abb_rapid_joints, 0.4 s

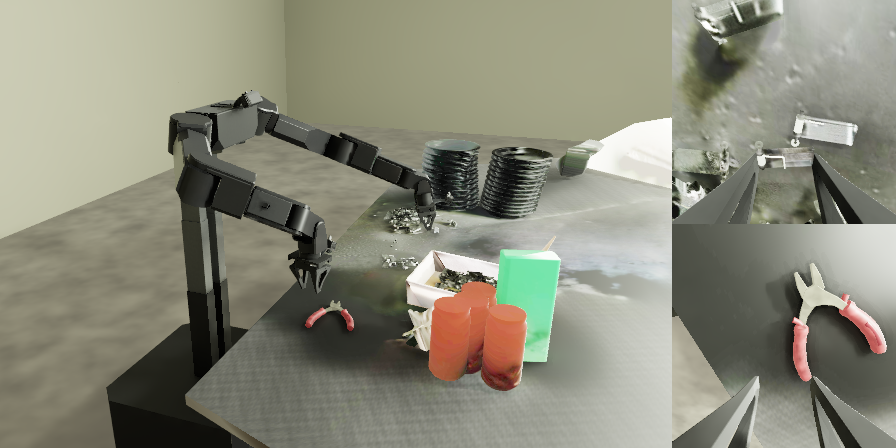R joints -80 55 105 -78 -63 45 56, 438 -349 88, 1 0 -100, 97 -25 1, 45. L joints 61 -32 -69 32 78 18 -62, 594 426 15, 16 7 -99, 35 -94 -1, 46. Camera 994 -1665 787, -32 88 -34, 94 34 0
T_ROB_R: MoveAbsJ [-80.2,54.6,104.7,-78.3,-62.8,44.9,55.7], vmax, fine, tool0;
T_ROB_R: g_MoveTo 44.8;
T_ROB_L: MoveAbsJ [61.3,-31.7,-69.3,32.4,78.2,18.3,-61.6], vmax, fine, tool0;
T_ROB_L: g_MoveTo 46.2;

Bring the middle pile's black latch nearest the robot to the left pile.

T_ROB_R: g_MoveTo 46.1;
T_ROB_L: MoveAbsJ [61.3,-31.7,-69.2,32.4,78.2,18.3,-61.6], vmax, fine, tool0;
T_ROB_L: g_MoveTo 63.6;
